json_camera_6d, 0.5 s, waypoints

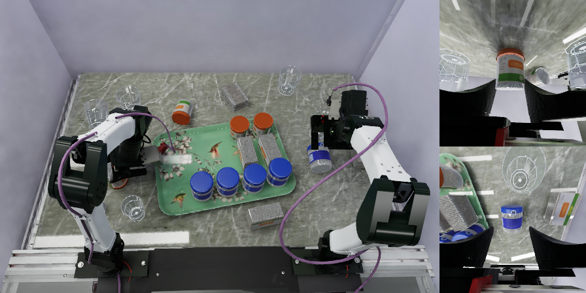R 337 -5 996, -3 2 100, 100 0 3, 86. L -335 80 994, -34 58 74, 32 81 -49, 60. Camera 962, 2 -51 -86
{"right": {"position": [0.337, -0.005, 0.996], "rotation": [0.000, -1.000, 0.017, 1.000, 0.001, 0.025], "gripper": 0.086}, "left": {"position": [-0.335, 0.080, 0.994], "rotation": [0.884, -0.067, 0.463, 0.319, 0.810, -0.491], "gripper": 0.060}}

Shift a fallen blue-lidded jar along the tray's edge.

{"right": {"position": [0.338, 0.008, 1.024], "rotation": [-0.008, -1.000, -0.002, 0.999, -0.008, 0.032], "gripper": 0.086}, "left": {"position": [-0.328, 0.054, 0.958], "rotation": [0.910, -0.142, 0.389, 0.332, 0.811, -0.481], "gripper": 0.019}}
